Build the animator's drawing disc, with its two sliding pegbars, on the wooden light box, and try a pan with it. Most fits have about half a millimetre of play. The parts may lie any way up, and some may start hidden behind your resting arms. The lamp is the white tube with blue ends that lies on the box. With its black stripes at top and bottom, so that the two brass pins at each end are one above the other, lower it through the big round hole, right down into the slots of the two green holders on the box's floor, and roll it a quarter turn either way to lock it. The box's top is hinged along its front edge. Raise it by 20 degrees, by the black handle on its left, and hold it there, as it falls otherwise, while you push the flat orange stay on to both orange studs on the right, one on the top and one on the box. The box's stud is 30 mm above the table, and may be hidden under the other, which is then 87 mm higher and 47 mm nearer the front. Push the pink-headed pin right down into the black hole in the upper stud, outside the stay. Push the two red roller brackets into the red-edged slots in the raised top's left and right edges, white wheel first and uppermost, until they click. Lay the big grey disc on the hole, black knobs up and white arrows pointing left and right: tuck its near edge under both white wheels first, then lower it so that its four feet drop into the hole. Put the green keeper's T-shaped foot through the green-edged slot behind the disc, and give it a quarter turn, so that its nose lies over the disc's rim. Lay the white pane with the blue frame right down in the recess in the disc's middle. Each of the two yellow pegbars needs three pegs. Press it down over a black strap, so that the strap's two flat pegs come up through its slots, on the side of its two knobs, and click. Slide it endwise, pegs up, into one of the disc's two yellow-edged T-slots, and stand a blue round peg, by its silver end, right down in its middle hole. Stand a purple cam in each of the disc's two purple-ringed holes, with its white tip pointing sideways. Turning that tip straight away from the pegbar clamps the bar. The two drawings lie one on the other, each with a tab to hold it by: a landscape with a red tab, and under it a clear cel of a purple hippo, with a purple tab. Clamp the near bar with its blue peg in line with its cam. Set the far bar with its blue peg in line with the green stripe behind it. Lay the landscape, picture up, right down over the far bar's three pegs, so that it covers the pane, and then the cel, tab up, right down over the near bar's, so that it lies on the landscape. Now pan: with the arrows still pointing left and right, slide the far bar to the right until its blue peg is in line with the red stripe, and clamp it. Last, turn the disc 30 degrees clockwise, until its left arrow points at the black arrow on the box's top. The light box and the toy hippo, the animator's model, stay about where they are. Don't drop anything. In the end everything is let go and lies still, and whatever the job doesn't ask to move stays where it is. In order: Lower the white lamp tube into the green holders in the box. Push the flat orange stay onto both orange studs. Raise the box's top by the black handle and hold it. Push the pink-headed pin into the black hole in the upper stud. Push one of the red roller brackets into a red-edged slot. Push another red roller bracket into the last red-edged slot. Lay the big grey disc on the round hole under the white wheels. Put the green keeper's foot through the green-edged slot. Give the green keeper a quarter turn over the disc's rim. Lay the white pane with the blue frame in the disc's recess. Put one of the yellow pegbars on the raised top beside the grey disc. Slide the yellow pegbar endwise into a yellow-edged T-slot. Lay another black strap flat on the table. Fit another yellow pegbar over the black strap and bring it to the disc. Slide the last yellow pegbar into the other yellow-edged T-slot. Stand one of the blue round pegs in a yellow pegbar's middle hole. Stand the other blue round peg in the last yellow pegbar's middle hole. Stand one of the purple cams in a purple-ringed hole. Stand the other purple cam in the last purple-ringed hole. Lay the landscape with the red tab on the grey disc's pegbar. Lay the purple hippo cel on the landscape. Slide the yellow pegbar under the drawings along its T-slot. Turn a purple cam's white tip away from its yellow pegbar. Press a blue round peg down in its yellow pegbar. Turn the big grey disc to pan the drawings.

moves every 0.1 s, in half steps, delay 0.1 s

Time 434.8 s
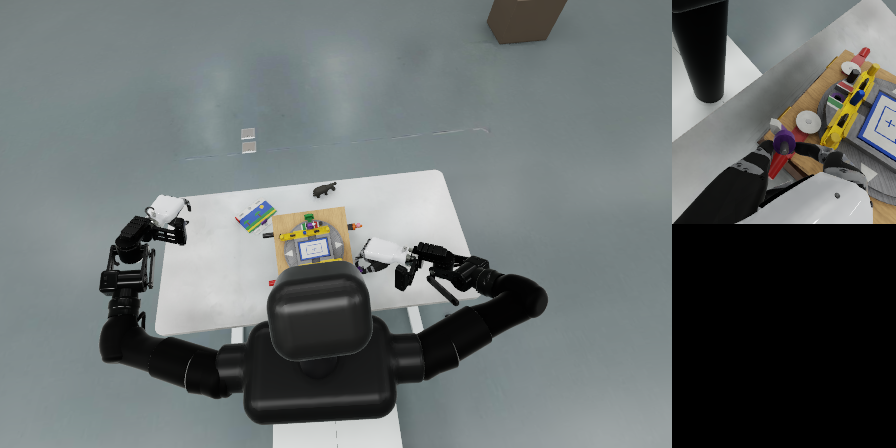C562 R518758343439574470430469565016e608697302 L381748386520594528512469594031e376715279

R475478521477516523490
R477480521477516523490
R475480519477516523490
R475478519477514525490
